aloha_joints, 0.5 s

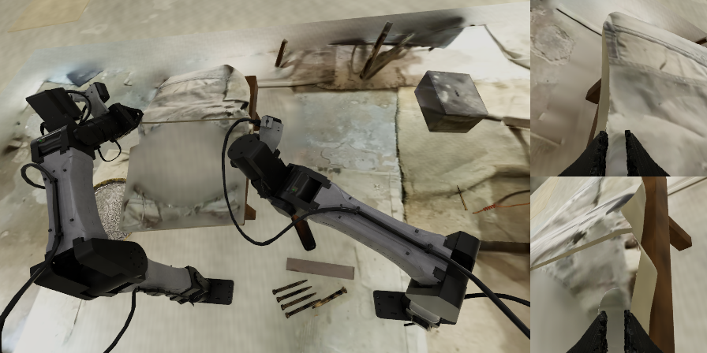R joints 59 113 110 -23 29 55, 360 140 315, 82 42 -39, 11 -78 -61, 13. L joints 29 96 103 -43 30 -10, 446 462 338, 84 -10 -53, 16 -89 43, 14. Camera 47 15 765, 43 14 -89, 6 -99 -13
[0.504, 1.681, 1.790, -0.751, 0.520, -0.176, 0.14, 1.035, 1.973, 1.925, -0.409, 0.504, 0.961, 0.13]

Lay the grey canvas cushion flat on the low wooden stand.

[0.520, 1.763, 1.778, -0.723, 0.673, -0.195, 0.00, 1.055, 1.989, 1.893, -0.401, 0.590, 0.922, 0.00]
